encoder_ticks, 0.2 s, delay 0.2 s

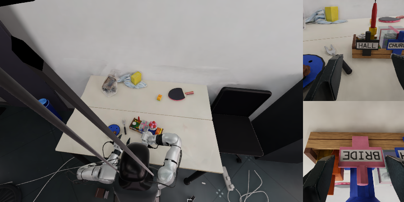R joints -99 -36 100 -11 -25 25 70, 313 -41 52, 47 -15 -87, 31 95 1, 62. L joints -12 61 -59 -11 -34 -41 39, 271 137 70, 96 -28 0, -28 -96 1, 62. Camera -119 -57 1012, 62 3 -79, 8 -100 3
917,1642,3188,1920,1762,2332,2845,62,1913,2738,1371,1921,1656,1587,2497,62

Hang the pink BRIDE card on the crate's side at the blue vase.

840,1565,3136,1796,1808,2340,2922,61,1913,2738,1371,1921,1656,1587,2497,61
